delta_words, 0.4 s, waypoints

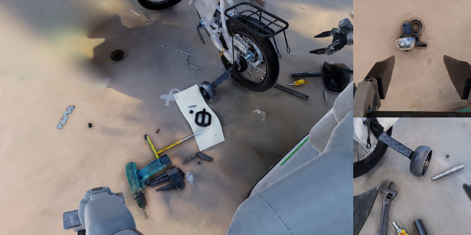R 589 739 733, -71 61 36, 46 2 89, 101. L -261 872 28, -25 97 -8, -25 2 97, 61. Camera 956, 0 89 45, 100 0 0

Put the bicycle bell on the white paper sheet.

L left 27 down 8 near 20 ccw 4 tipleft 1 open 1
